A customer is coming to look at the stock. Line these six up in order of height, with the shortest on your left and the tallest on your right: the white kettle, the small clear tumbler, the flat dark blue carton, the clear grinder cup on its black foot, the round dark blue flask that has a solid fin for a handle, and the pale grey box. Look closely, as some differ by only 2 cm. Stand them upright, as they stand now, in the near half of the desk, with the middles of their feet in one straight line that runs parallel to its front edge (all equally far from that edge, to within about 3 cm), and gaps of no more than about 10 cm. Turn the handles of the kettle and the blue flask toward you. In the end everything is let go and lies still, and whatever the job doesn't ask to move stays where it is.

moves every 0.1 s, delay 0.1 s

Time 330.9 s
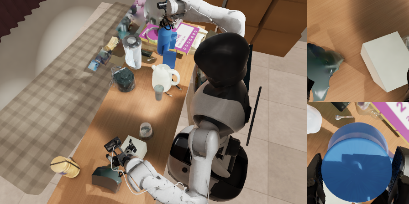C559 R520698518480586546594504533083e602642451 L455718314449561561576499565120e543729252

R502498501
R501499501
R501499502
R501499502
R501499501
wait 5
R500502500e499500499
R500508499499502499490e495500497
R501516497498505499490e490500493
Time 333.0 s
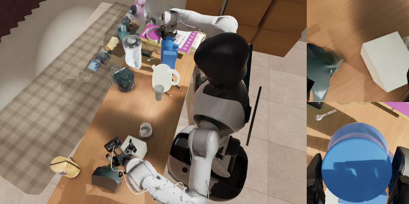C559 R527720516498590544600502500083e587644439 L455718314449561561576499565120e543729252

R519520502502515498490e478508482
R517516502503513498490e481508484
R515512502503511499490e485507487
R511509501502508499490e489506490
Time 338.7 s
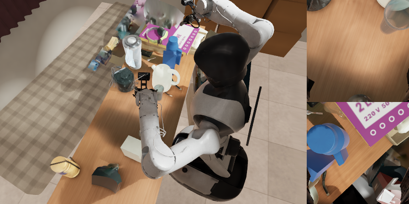C559 R557692521473580553589500545119e622637425 L490732409497573569600505500120e502671289

L541538524495508497500e491490543
L534532517496506497500e494494535
L526523512497505498500e496496526
L515515505498503499500e498498515
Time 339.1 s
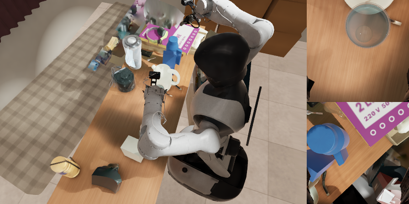C559 R557692521473580553589500545119e622637425 L506745419507576565599501489120e499666305

L506506502e499499506
L502503500
hold
hold
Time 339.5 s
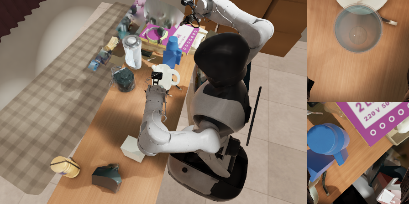C559 R557692521473580553589500545119e622637425 L508748420508576564599500487120e498666309

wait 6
L499513511e495504516
L502539531e488515545
L505547535e487521552
L506528518e493514529
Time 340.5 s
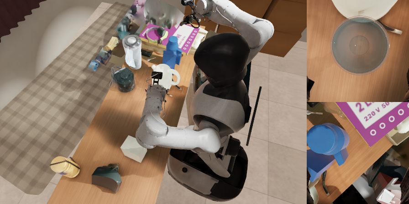C559 R557692521473580553589500545119e622637425 L509757428508576564599500487120e496669317

L500507505
L497498502
L498498502
L499498501
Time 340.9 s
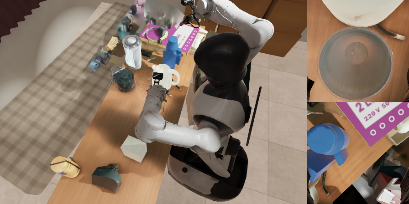C559 R557692521473580553589500545119e622637425 L510761430509577563599500487120e495672323

hold
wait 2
L499500500500500500460
L499500500500500500460
L499500500500500500460
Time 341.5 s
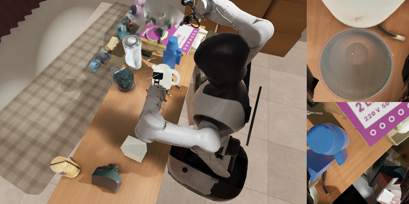C559 R557692521473580553589500545119e622637425 L510761431508577564599500487100e495672323

L500500500500500500465
L500500500500500500477
L500500500500500500479
L500500500500500500479
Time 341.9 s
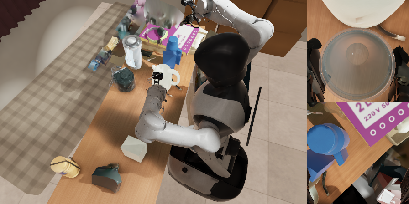C559 R557692521473580553589500545119e622637425 L510761431508577564599500487077e495671323

L500500500500500500479
L500493499
L499487497500501500490
L497482489500507500490
L494482481500511500490
L491486482501508500490
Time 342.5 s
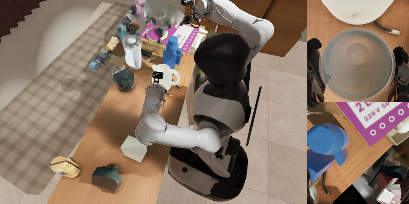C559 R557692521473580553589500545119e622637425 L510756427514577562598499480077e495670319

L492490487501505500490
L497495494
L498498499
hold
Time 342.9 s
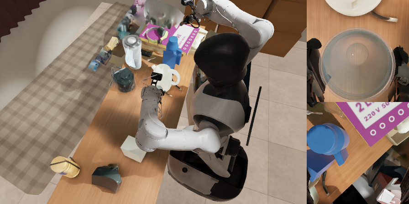C559 R557692521473580553589500545119e622637425 L508753423518577562596499473077e496669313

hold
L494500491499499502490e503496493
L483500467499498503490e509490474
L479500444499496502490e518487452
L485500435500495500490e523490443
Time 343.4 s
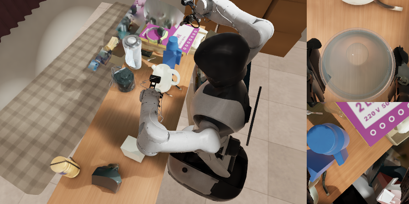C559 R557692521473580553589500545119e622637425 L503753414515578561597501475077e498667306

L498498444502496498490e524495447
L505498464502498497490e517499464
L504498486e508500485
L502499497
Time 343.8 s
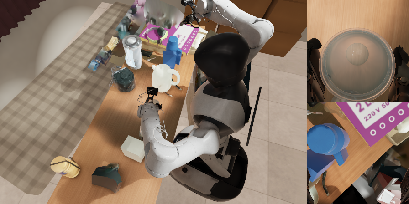C559 R557692521473580553589500545119e622637425 L501753395514576563598500479077e505665289

hold
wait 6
L494508496500497500490e498504498
L484523487500493500490e496512492
L484528484499492499490e495515491
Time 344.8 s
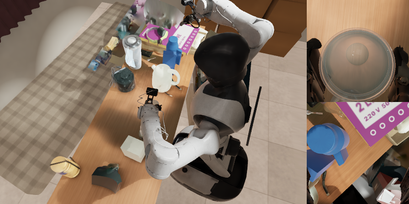C559 R557692521473580553589500545119e622637425 L499755394511576564598501482077e506666287

L493518490499495499490e497509495
L499505497
hold
hold
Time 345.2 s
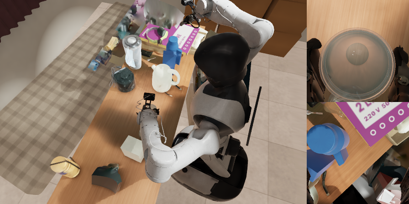C559 R557692521473580553589500545119e622637425 L496760391508576564599500487077e505669285

hold
L500501500500500500530
L500501500500500500530
L500501500500500500524
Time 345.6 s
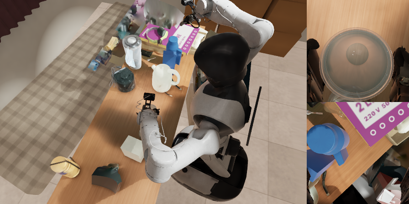C559 R557692521473580553589500545119e622637425 L496760391508576564599500487090e505669285

L500501500500500500507
hold
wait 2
L500493494
L499486488
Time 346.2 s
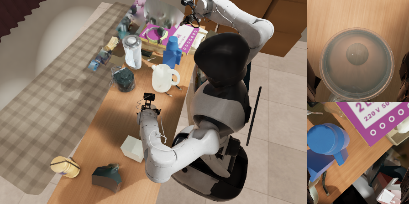C559 R557692521473580553589500545119e622637425 L496760390508576564599500487104e506670283

L497472479
L497462472500499500500
L503453473500493501505
L509449476499488501505
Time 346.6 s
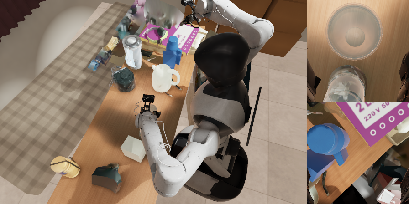C559 R557692521473580553589500545119e622637425 L496750380508578563599498490105e514672271

L516446479498486502507
L518445480497485502505
L519448481497486502506
L516451482498486503505
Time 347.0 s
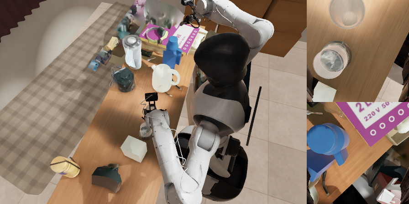C559 R557692521473580553589500545119e622637425 L503730370495581558599497512111e526680258

L512462487499490502505
L508472492499493502500
L503486495499496501500
L500494498
